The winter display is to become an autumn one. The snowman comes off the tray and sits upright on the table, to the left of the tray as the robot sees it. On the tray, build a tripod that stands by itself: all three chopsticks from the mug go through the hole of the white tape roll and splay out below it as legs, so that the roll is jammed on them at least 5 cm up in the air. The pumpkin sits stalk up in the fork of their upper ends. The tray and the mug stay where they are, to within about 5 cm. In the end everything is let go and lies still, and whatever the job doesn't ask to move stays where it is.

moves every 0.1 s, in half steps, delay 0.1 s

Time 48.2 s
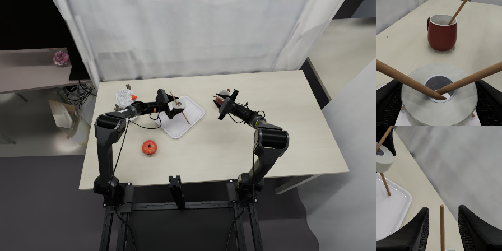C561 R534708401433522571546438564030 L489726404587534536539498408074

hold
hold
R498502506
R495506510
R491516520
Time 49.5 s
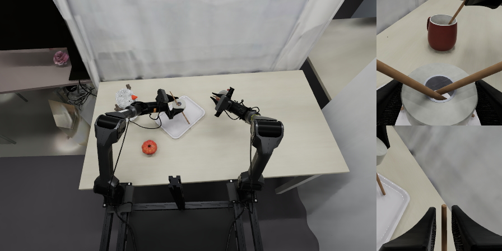C561 R530714409432522570546438564004 L489726404587534536539498408074

R504502504
R504504504
R502504504
R502496502498502500497
R502486500496502502497
R500466498492502506497
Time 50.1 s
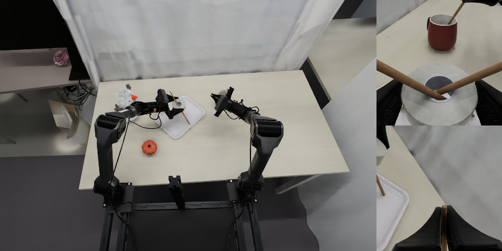C561 R530714410432522570546439564004 L489726404587534536539498408074

R496446494490502509497
R492422492487500513497
R493408490485500515497
R493396490483500517497
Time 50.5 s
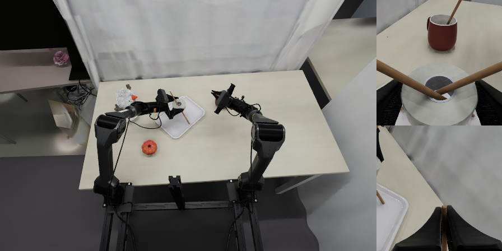C561 R530706410432523569550445567004 L489726404587534536539498408074

R496388492481500517497
R493380490483502521497
R489374487483504523497
R475378483486506529497
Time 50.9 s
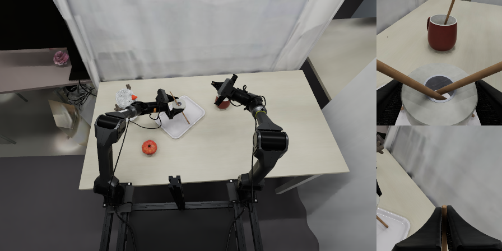C561 R529688410429521567555457571004 L489726404587534536539498408074

R461384478490508534497
R447400475490510540497
R443410477490512542497
R445428487488514543497
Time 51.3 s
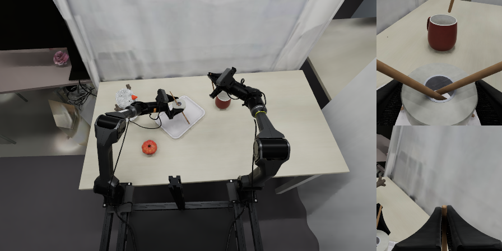C561 R521671407429513569564472572004 L489726404587534536539498408074

R448442493484514543497
R454464504478512541497
R458478508476512539497
R474484509483508527497
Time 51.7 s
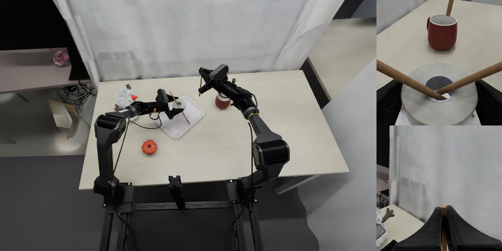C561 R511663407432503573573497568004 L489726404587534536539498408074

R477496513485506521497
R477506515483506517497
R479510515483506515497
R486506509487504511497
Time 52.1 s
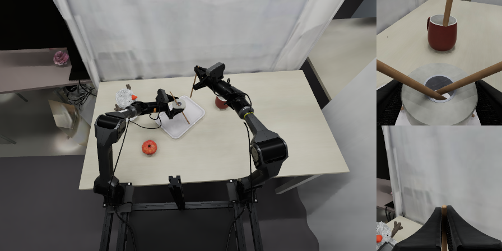C561 R507663409434503575575510565004 L489726404587534536539498408074

R490504507491504510497
R490504507491502510497
R488506509491502510497
R488506509492502508497
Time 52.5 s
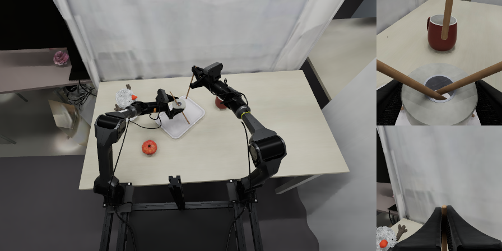C561 R505664410435503576575516564004 L489726404587534536539498408074

R490506507492502508497
R492504506492502506497
R494502504494502504497
hold
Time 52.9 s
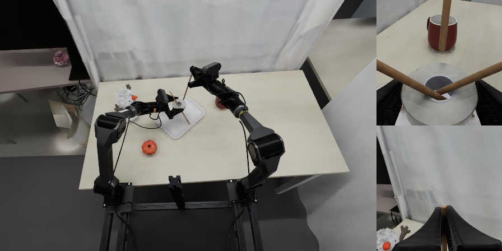C561 R503665411435504576575522563004 L489726404587534536539498408074

hold
hold
hold
R498502500
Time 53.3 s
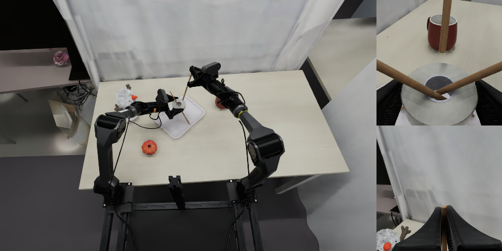C561 R503665411436505576575522562004 L489726404587534536539498408074

R496504498502500502497
R492512496
R488520495504502502497
R486532493
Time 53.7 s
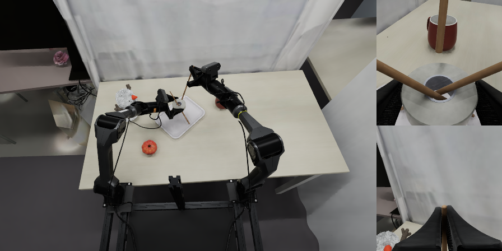C561 R502666411437503577576523561004 L489726404587534536539498408074

R484536491502498502497
R486538493
R486538493
R486538493
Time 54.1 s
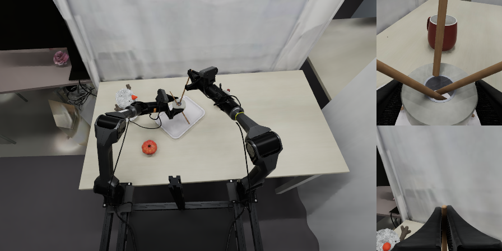C561 R500672411437503577576524561004 L489726404587534536539498408074

R486540493
R486540493
R488542493
R492554498500498504497
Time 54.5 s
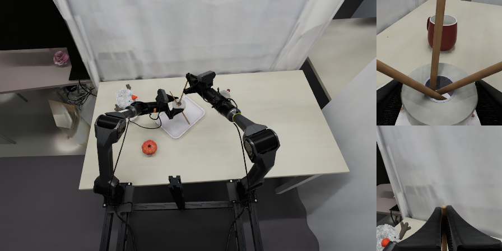C561 R498677410436503577575524561004 L489726404587534536539498408074

R496560500498498508497
R498568504495498514497
R498572504493496516497
R498574504493496518497
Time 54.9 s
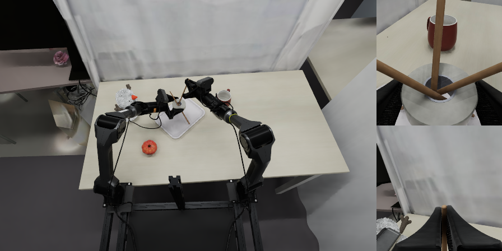C561 R497689411435502576573531561004 L489726404587534536539498408074

R496572502493496518497
R496568500493498520497
R496564500493498520497
R496550498495500518497
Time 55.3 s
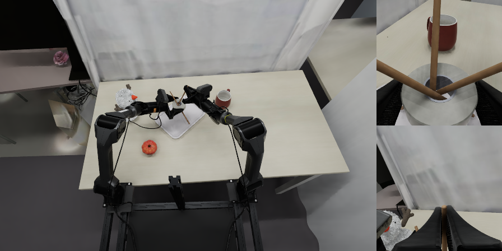C561 R496700412434501575569540560004 L489726404587534536539498408074

R494540496497500514497
R496524494500500508497
R500516494
R502506494
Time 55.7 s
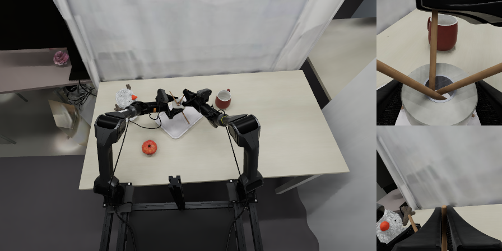C561 R494707412434499575566546559004 L489726404587534536539499408074

R502504494
R504504494502500500517
R504504494502500500517
R504504494502500500511
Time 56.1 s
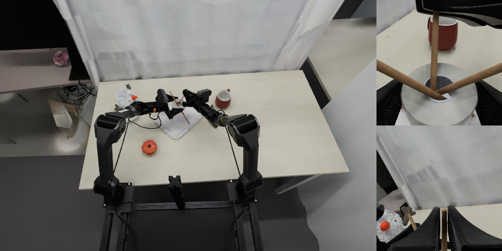C561 R494707412434499575566547559013 L489726404587534536539499408074

R504502494
R502500496
hold
R506496496
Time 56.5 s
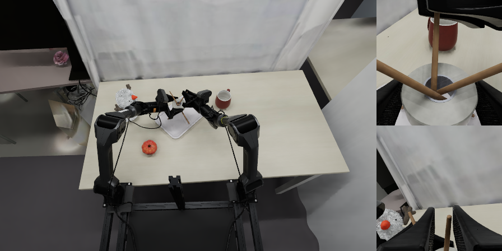C561 R495707411434498575566546559019 L489726404587534536539499408074

R512494493
R525484483
R539470476502498498500
R554458471504494492509 L502500500
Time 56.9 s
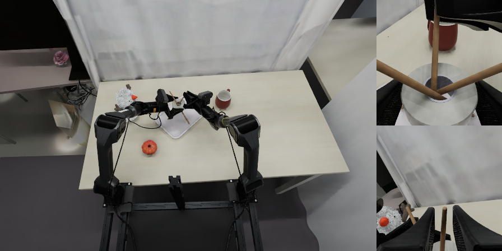C561 R498708409435500576567546558019 L489726404587534536539499408074

R560454467507488486509 L504502500
R562458469509482474517 L506506500
R563468473508478466513 L510508503
R563476475508476458519 L512508503
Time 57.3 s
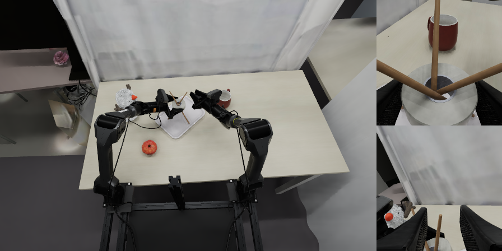C561 R507701405430501571566538565036 L489726404587534536539498408074

R563480477508476456514 L514510503
R561478483508476458519 L512512503
R555476487508480462513 L508512502
R547478490508486468506 L506514500
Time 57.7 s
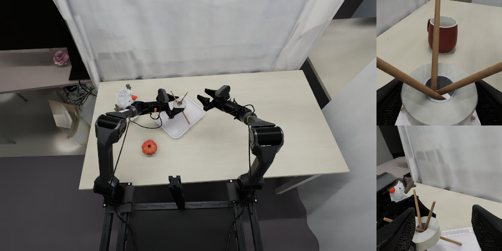C561 R517699401422514560562521576061 L490726404587533536539499408074

R538480492507488474511 L506514500
R532480494507490480511 L506514500
R526478495507492484506 L506514500
R522478495505494486500 L504512500
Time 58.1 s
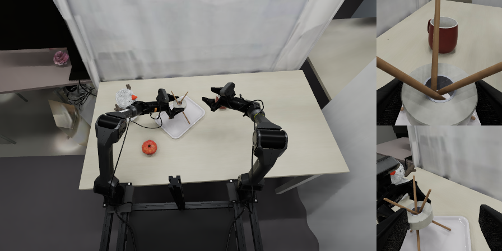C561 R524698400420524554558510581075 L490726405587533537539499408074

R520478497505494488500 L502512498
R516480499505498490500 L500512498
R516480499507498490500 L500512498
R518480499507496490500 L500512498
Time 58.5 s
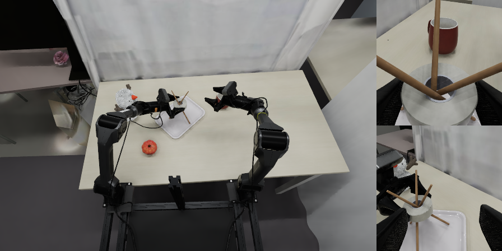C561 R526697399419528552555506583075 L490726405587533537539499408074

R516480501504498492500 L500510498
R512480501504500494500 L500510498
R508484502 L498510498
R506484504 L498508498
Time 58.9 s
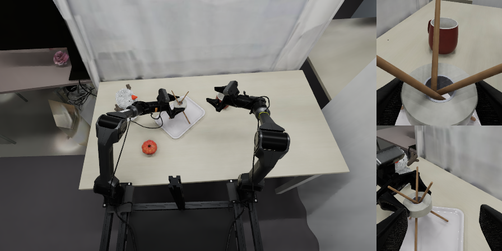C561 R527696398419530550554504584075 L490726405587533537539499408074

R506484504 L500508498
R506484504 L498508498
R506486504 L498506498
R504492504 L498506500
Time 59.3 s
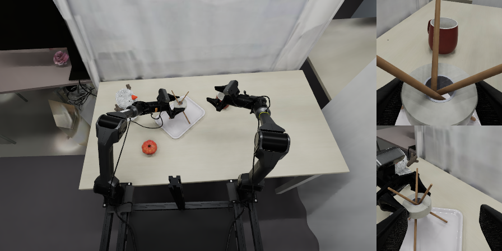C561 R527694398419529551554502584075 L491726405587533537539499408074

R502498504 L498506500
R502500502 L498506500
L498506500
L498504500
L498504500
hold
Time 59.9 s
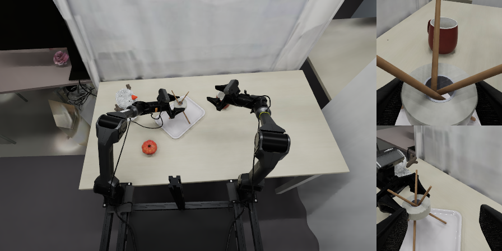C561 R528694399419529551554502584075 L491726405587533537539499408074

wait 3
L500500500
L500498500
L500494500
L500492500
L500492500500500500523
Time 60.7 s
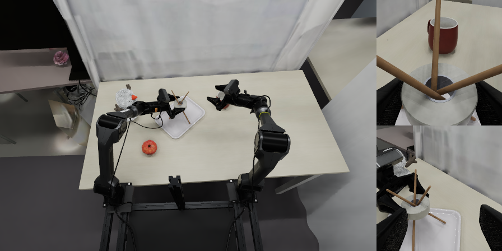C561 R528694399420530552554502584075 L491726405587533537539499408074

L500492500500500500523
L500490500500500498518
L504470498502500494500
L506458500504500492500
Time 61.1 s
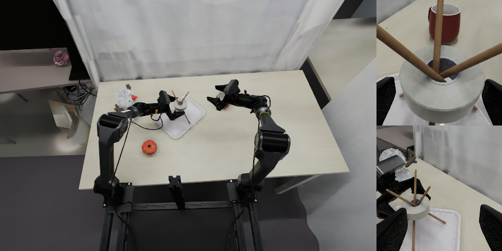C561 R528694399420530552554502584075 L490731404585538536540498408095

L506458500504500492500
L506464500504502492500
L498476496504502494500
L490484495
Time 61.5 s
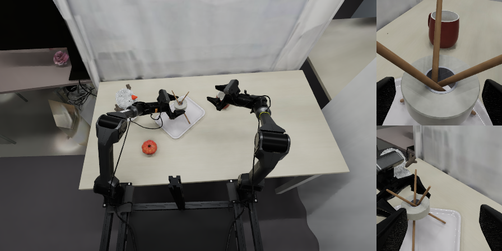C561 R528694399420530552554502584075 L490728404586536536540498408095

L467490488502496498500
L447492483500492498500
L427492476500480502505
L419490472500472504505
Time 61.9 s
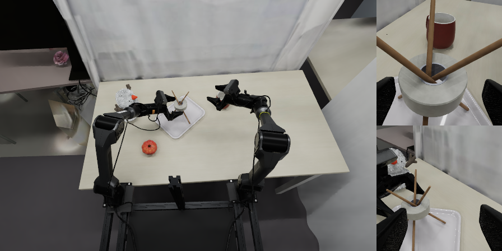C561 R528694399420530552554502584075 L486726401586535537541497409096

L424494460499464510500
L430502454497458516500
L435510447495456524500
L441514439493456528500
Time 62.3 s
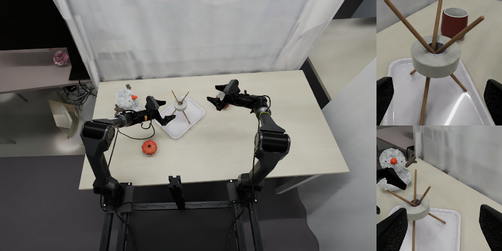C561 R528694399420530552554502584075 L474724393576539552558498418099

L462514456495472522500
L462516454493474522500
L457516446491474522500
L461516448489476521500
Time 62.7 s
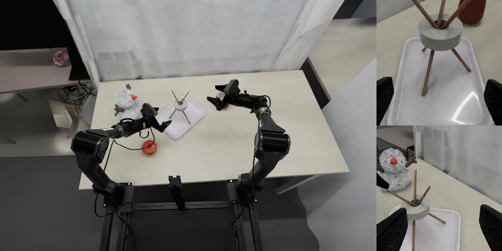C561 R528694399420530552554502584075 L467725382558550564572503431099

L457518444487476521500
L455520438485476521500
L453520434485478521500
L452520429481478519500
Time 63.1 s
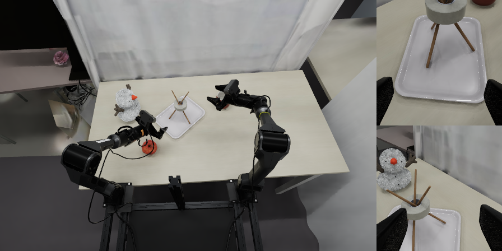C561 R528694399420530552554502584075 L461726372544560567580507441099

L450520427479478517500
L452520429477480515500
L465518450483486511500
L470518456484490507500
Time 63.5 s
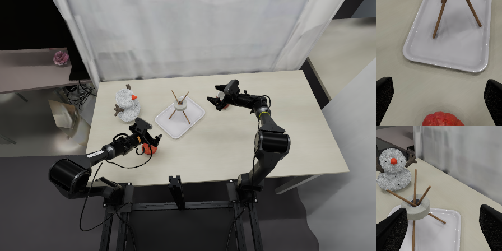C561 R528694399420530552554502584075 L455727362534568565585507448099

L474516461484490505500
L476514461484492505500
L480514463484494505500
L482512469486496503500
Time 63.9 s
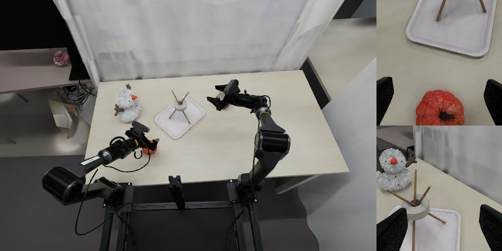C561 R528694399420530552554502584075 L451728356529573562588504453099

L485512473488498503500
L489510481492500504500
L489510483492498504500
L489510481492498504500
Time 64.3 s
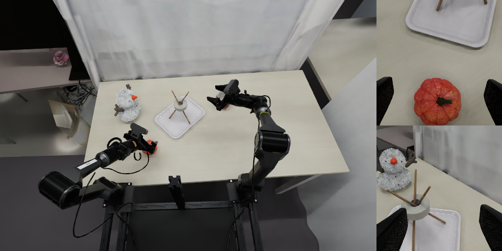C561 R528694399420530552554502584075 L450728353528576559589502455099

L487512479490496501500
L487512479490498501500
L491510486492498502500
L492508492
